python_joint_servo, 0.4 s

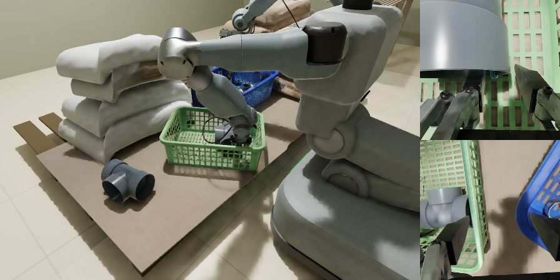R joints -115 -79 41 82 137 -35 -30, 531 -136 258, -1 28 -96, 52 -82 -24, 71. L joints 156 51 -62 -120 -84 2 -30, 299 61 52, 28 -43 -86, -83 -55 0, 33. Camera -207 848 756, 54 -61 -58, -75 -66 0
right.servo_j([-2.015, -1.386, 0.709, 1.438, 2.395, -0.618, -0.524])
right.gripper.move(0.071)
left.servo_j([2.725, 0.889, -1.075, -2.086, -1.462, 0.026, -0.521])
left.gripper.move(0.033)

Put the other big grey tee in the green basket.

left.servo_j([2.533, 0.729, -0.979, -2.253, -1.420, 0.095, -0.479])
